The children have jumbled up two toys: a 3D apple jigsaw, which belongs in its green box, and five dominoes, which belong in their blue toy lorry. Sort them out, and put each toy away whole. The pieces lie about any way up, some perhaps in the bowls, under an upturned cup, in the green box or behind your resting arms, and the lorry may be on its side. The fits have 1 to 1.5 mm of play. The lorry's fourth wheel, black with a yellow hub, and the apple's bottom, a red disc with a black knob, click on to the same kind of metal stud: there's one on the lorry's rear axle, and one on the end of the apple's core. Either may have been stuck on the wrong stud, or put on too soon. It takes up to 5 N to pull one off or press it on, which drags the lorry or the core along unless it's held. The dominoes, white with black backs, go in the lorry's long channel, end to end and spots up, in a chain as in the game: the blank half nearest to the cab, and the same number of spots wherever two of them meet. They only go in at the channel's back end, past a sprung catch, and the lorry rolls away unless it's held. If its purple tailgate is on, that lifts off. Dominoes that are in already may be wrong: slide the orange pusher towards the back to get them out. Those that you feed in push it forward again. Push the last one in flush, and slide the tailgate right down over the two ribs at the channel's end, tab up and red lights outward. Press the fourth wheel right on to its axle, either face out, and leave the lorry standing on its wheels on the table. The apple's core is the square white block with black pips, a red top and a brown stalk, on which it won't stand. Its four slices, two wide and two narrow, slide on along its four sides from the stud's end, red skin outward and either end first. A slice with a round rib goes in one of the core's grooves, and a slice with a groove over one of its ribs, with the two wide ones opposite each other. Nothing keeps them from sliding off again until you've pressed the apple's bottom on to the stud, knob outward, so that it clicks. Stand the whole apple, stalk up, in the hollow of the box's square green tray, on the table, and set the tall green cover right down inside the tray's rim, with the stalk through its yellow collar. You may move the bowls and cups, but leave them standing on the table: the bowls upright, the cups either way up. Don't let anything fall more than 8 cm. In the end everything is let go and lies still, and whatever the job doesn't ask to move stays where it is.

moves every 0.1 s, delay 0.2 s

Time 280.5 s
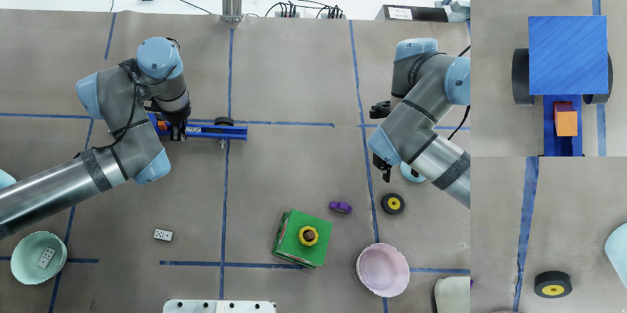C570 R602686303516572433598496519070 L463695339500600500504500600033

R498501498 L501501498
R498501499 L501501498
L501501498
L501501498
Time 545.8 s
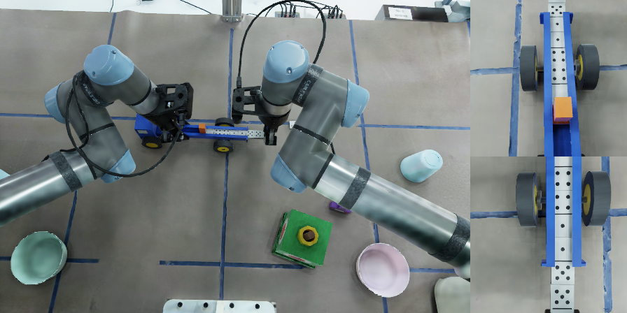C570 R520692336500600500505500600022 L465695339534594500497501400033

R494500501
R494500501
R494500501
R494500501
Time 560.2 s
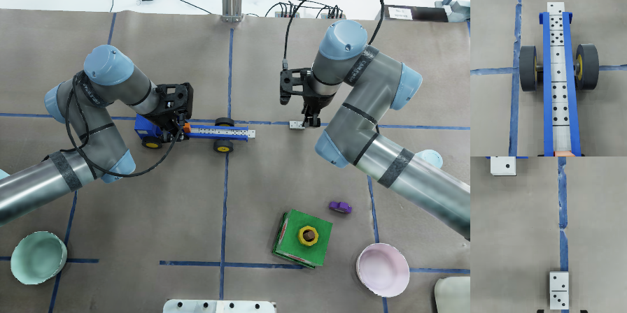C570 R548693349500600500504500600037 L465695339534594500497501400033

R498510499
R498509499
R498508499
R498508500
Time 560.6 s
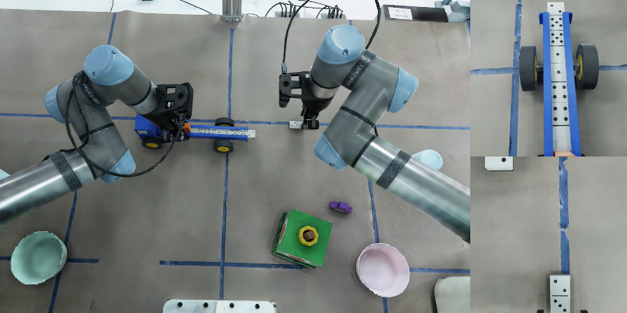C570 R548696349500600500504500600037 L465695339534594500497501400033

R498507500
R497507500
R497506499
R497506499
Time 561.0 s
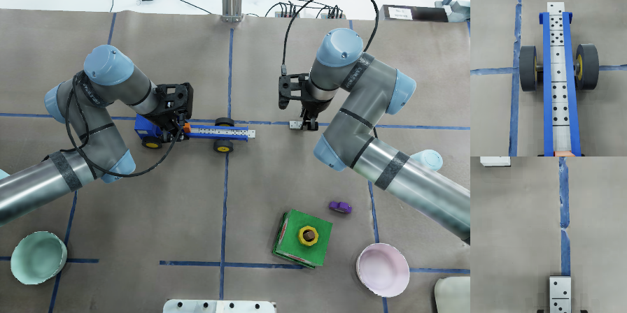C570 R548698349500600500504500600037 L465695339534594500497501400033

R498505499
R498505499
R498504499
R498504499
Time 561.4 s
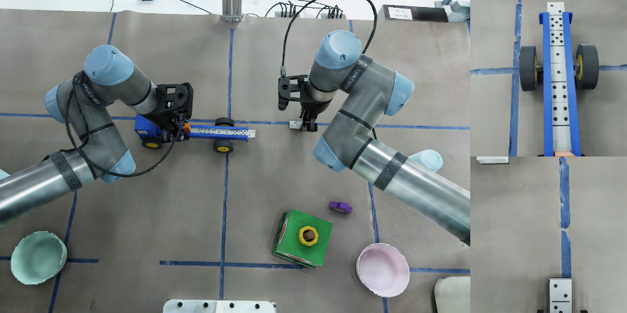C570 R548700349500600500504500600037 L465695339534594500497501400033

R498504499
R497504500
R497504500
R497504500
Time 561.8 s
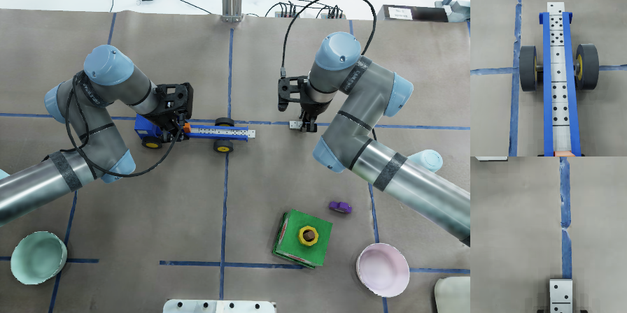C570 R548701349500600500504500600037 L465695339534594500497501400033

R498504499
R498504499
R498503499
R498502499
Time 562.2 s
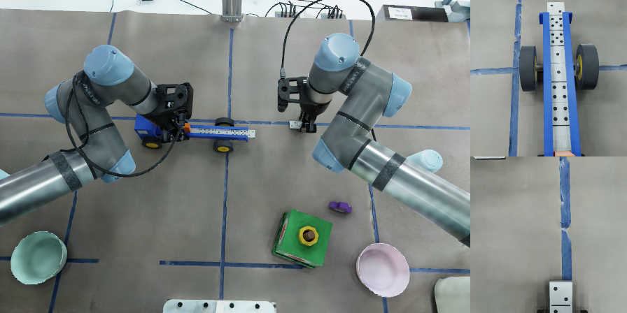C570 R548702349500600500504500600037 L465695339534594500497501400033

R498501499
R498501499
R498500500
R498500500500499500464
R499500500500500500464
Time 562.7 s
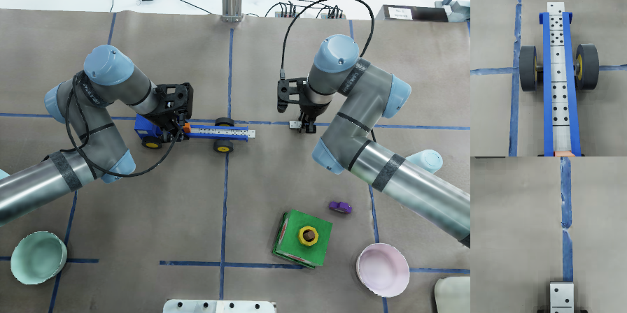C570 R547702349500600500504500600037 L465695339534594500497501400033

R499500500500500500464
hold
R500500500500500500476
R501500500500500500480
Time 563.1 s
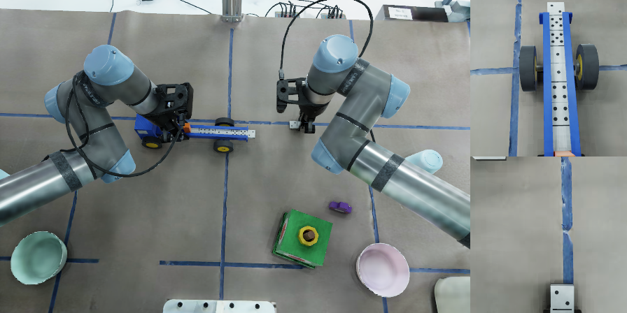C570 R547702349500600500504500600023 L465695339534594500497501400033

R501500500500500500480
R501500500500500500480
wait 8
R500482500
R500465500
R500465501
R500472501
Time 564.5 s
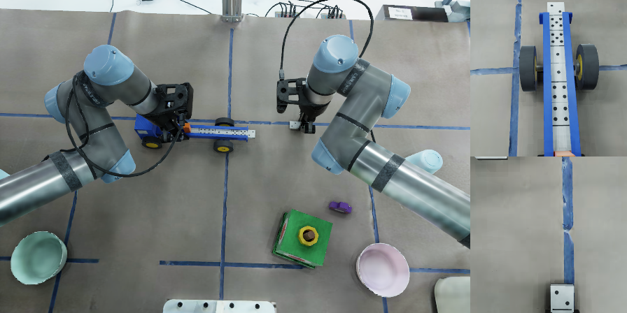C570 R547701349500600500504500600022 L465695339534594500497501400033

R500482501
R500490501
R499495501
R499497501
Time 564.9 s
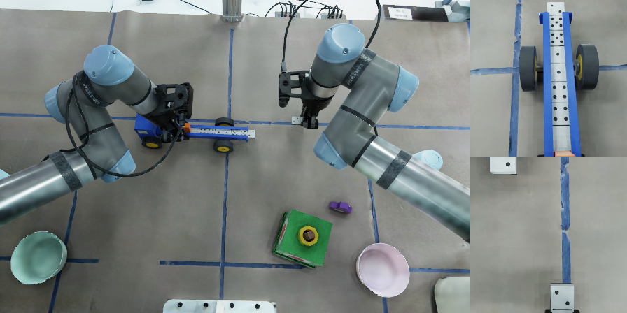C570 R547695349500600500504500600022 L465695339534594500497501400033

hold
hold
hold
hold
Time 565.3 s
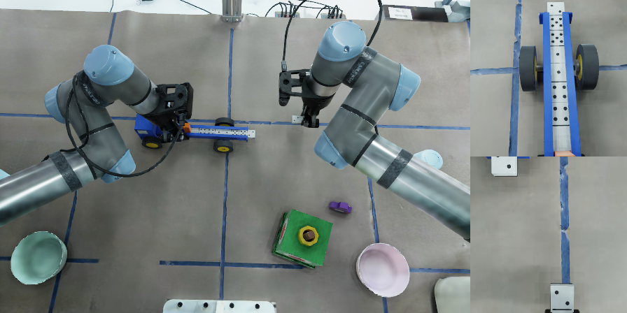C570 R547694349500600500504500600022 L465695339534594500497501400033

R474500488
R430498463
R408497448
R418497452
R441498464
R466499478
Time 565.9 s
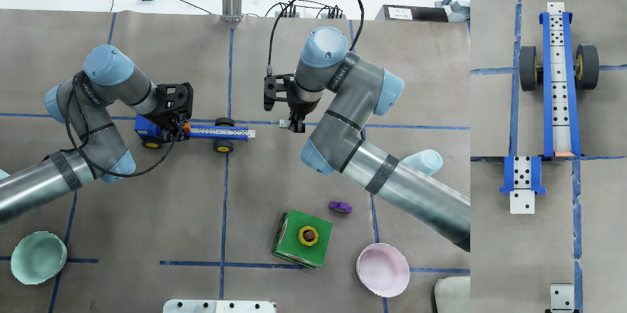C570 R535693343500600500504500600022 L465695339534594500497501400033

R483500488
R492501493
R496501496
R498501498
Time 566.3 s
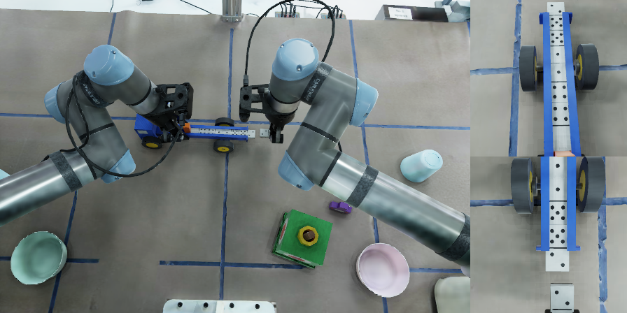C570 R524692337500600500504500600022 L465695339534594500497501400033

hold
hold
hold
hold
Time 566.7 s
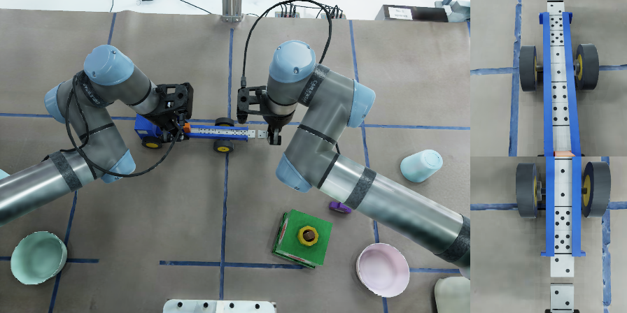C570 R523692336500600500504500600022 L465695339534594500497501400033

R502501501
hold
hold
hold
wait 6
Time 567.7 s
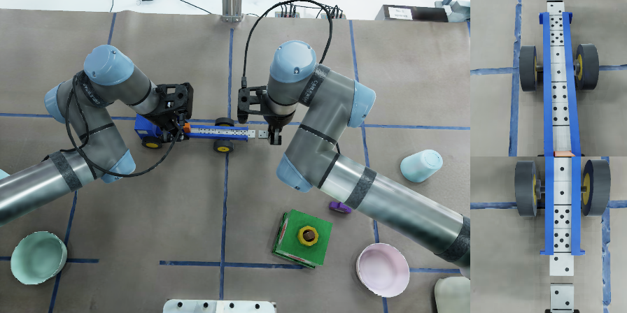C570 R523693337500600500504500600022 L465695339534594500497501400033

hold
R497499499
R494499499
R492499500
R490499500
R489500499
R490500499
R490500499
R491500499
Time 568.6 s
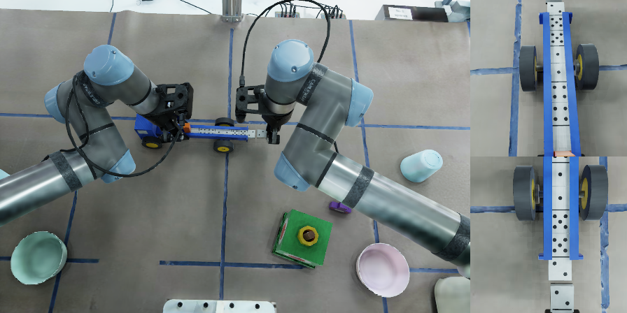C570 R522692337500600500504500600022 L465695339534594500497501400033

R492500498
R492500498
R492500498
R492500498
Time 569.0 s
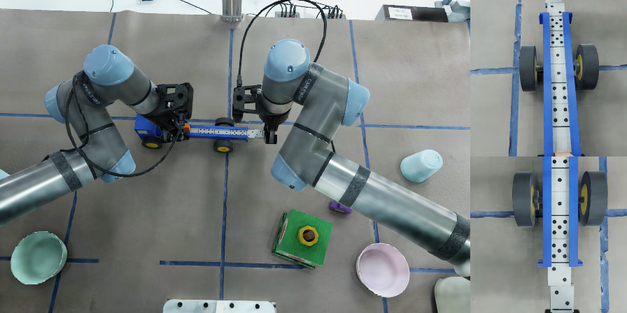C570 R520692337500600500504500600022 L465695339534594500497501400033

R493500498
R493500499
R493500499
R493500499
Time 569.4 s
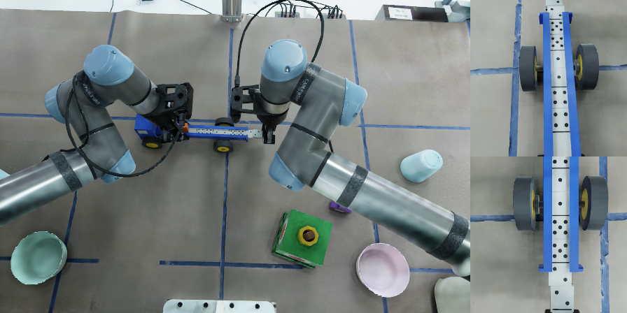C570 R519692337500600500504500600022 L465695339534594500497501400033

R493500499
R493500498
R492499498
R493499498
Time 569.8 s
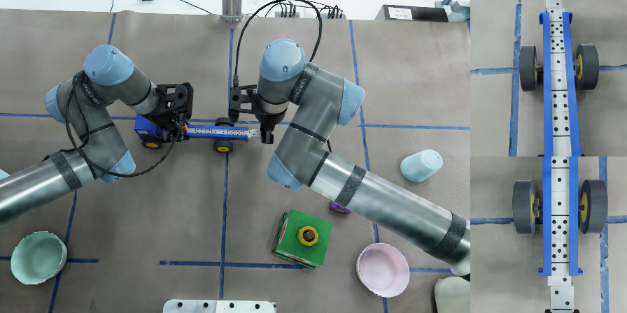C570 R518692337500600500504500600022 L465695339534594500497501400033

R494499498
R495500498
R496500498
R497500499
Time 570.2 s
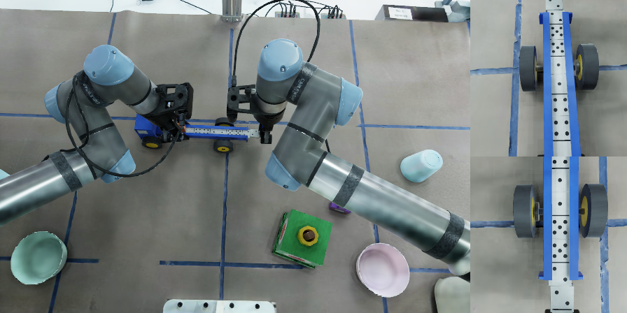C570 R517692337500600500504500600022 L465695339534594500497501400033

R498500499
hold
hold
hold
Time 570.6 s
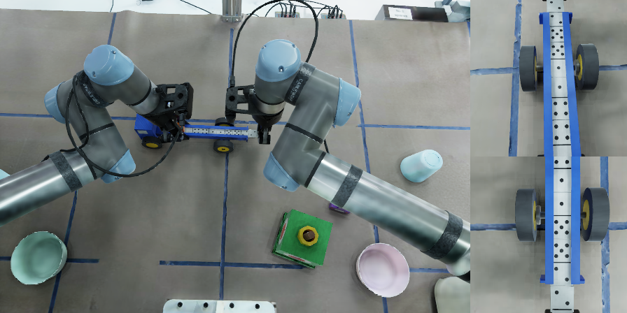C570 R517692337500600500504500600022 L465695339534594500497501400033

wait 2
R500500500
R499500500
hold
R498500500
R498500500
R497500500
R497500500
R497500500
R497500500
R496500500
R496500500
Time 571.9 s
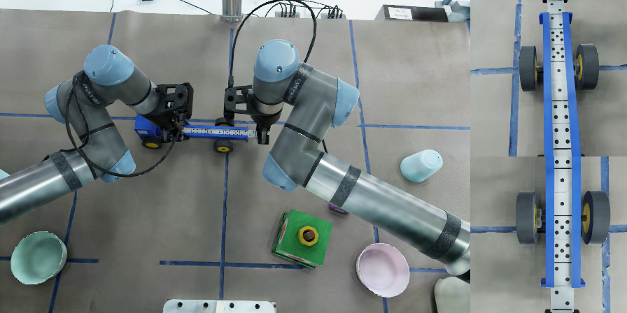C570 R516692337500600500504500600022 L465695339534594500497501400033

R495499500
R496499500
R496499500
R496500500
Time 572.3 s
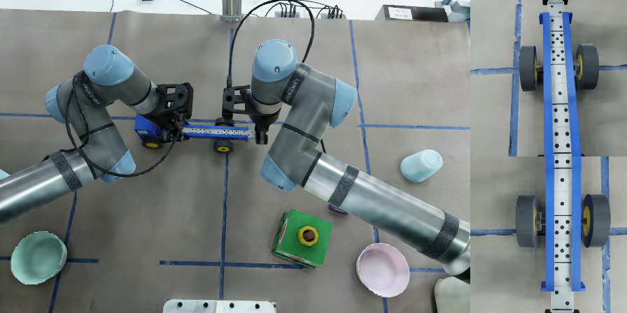C570 R515692337500600500504500600022 L465695339534594500497501400033

R496500501
R496500501
R496500501
R496500500
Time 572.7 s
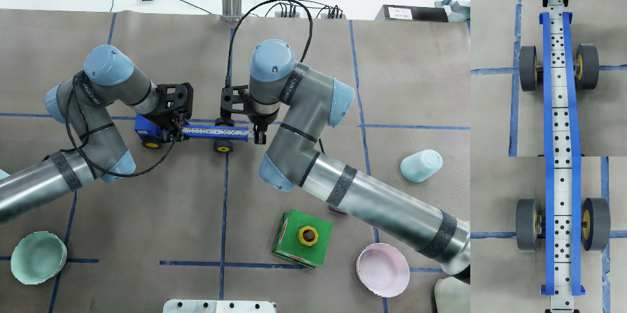C570 R514692337500600500504500600022 L465695339534594500497501400033

R496500500
R497500500
R497500500
R497500500
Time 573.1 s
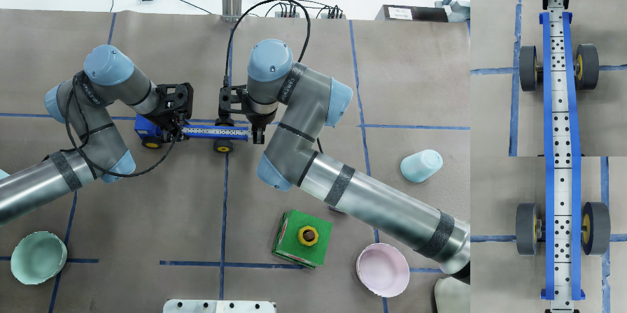C570 R513692337500600500504500600022 L465695339534594500497501400033

R497500500
R496500500
R496500501
R496500501
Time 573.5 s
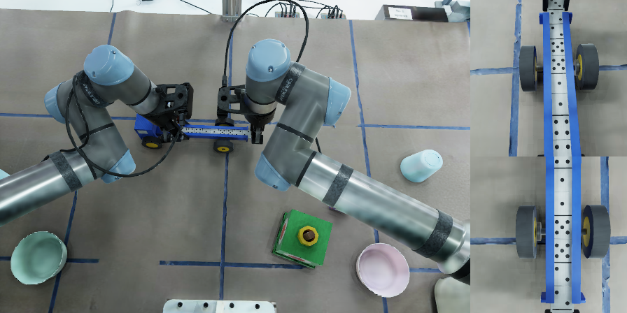C570 R512692337500600500504500600022 L465695339534594500497501400033

R497500501
R497500501
R497500500
R497500500
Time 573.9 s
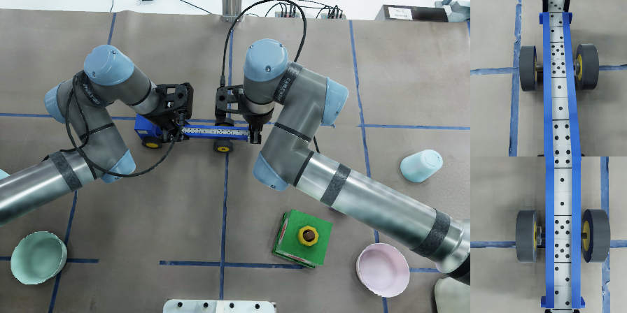C570 R511692337500600500504500600022 L465695339534594500497501400033

R497500500
hold
hold
hold
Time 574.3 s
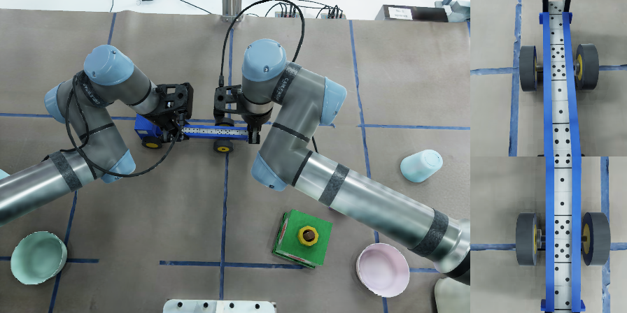C570 R510692337500600500504500600022 L465695339534594500497501400033

hold
hold
R500500501501500500514
R500499501501500500511
R500499501500500501511
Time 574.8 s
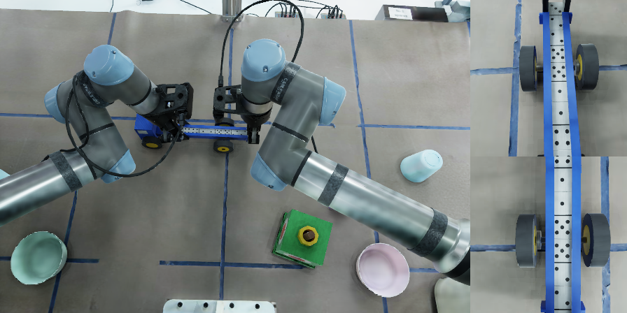C570 R510693337500600500504500600022 L465695339534594500497501400033

R500499500500500501511
R500499500500500501507
hold
hold
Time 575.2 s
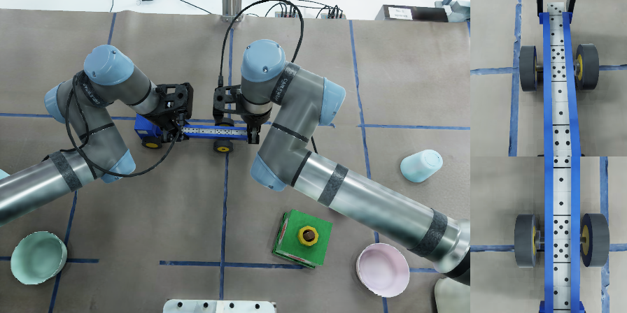C570 R510693337500600500504500600033 L465695339534594500497501400033

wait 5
R503499500
R505499500
R507499500
R508499501
R509500501
R509499502
R509500502
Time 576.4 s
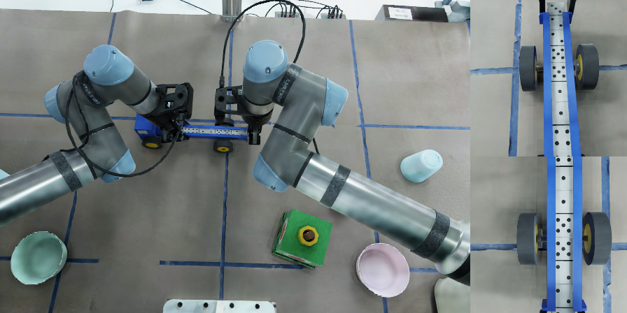C570 R511693337499600500504500600032 L465695339534594500497501400033

R509499501
R508499501
R508499501
R507499501
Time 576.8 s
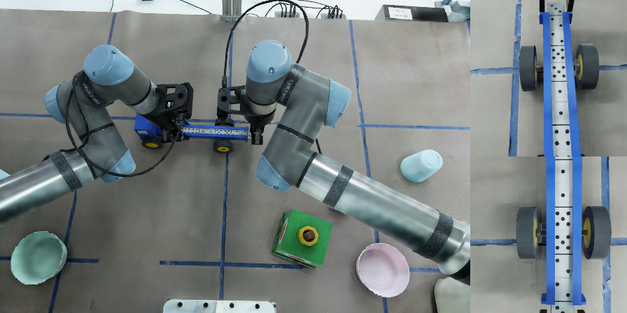C570 R512693337499600500504500600032 L465695339534594500497501400033

R507500502
R507500502
R507500502
R507499501501501499500
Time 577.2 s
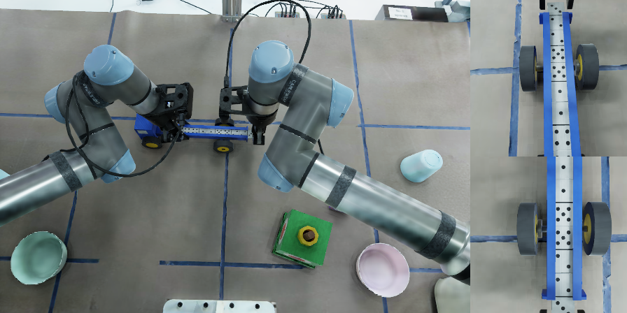C570 R513693337499600500504500600032 L465695339534594500497501400033

R507499501
R507499501
R508500501
R506500501
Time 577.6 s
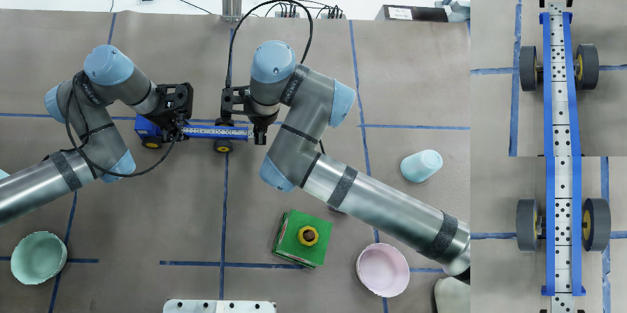C570 R514692337500600501504499600032 L465695339534594500497501400033

R505500501500500500473
R504500501500500500473
R504500501500500500473
R503499501
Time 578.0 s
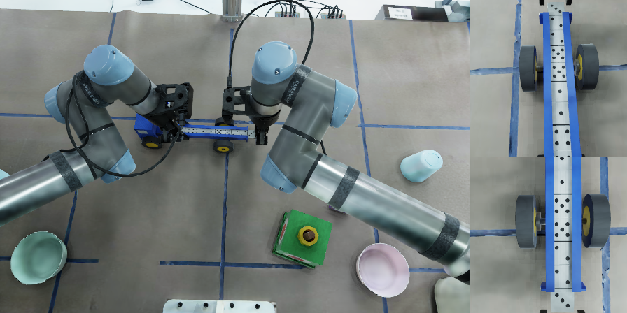C570 R515693337500600501504499600032 L465695339534594500497501400033

R503499501500500500485
R502499501
hold
hold
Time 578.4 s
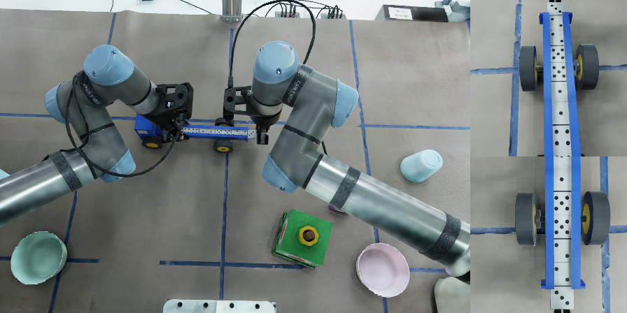C570 R516693337500600501504499600004 L465695339534594500497501400033

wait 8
R498500500
R497500500
R496500500
R496501500
R497501499
R497501499
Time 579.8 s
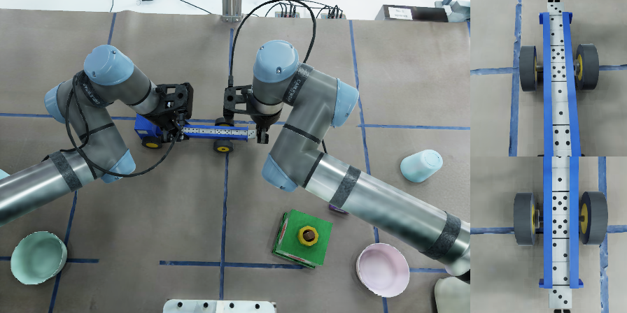C570 R515692337500600501504499600004 L465695339534594500497501400033

R496501499
R496500499
R495500500
R496500499
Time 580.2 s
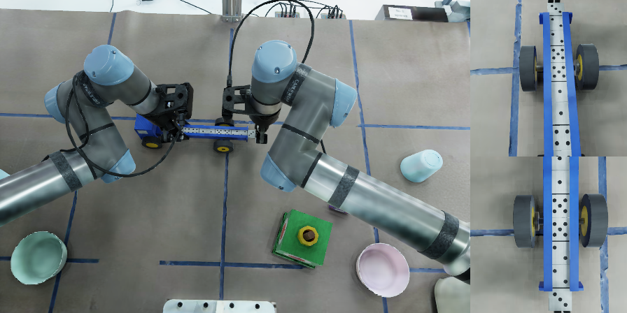C570 R515692337500600501505499600004 L465695339534594500497501400033

R496500499
R496500499
R496501499
R495501499
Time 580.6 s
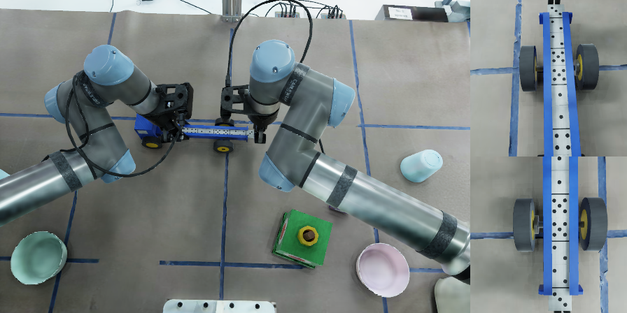C570 R514692337500600501505499600004 L465695339534594500497501400033

R496501499
R496500499
R495500499
R495500500
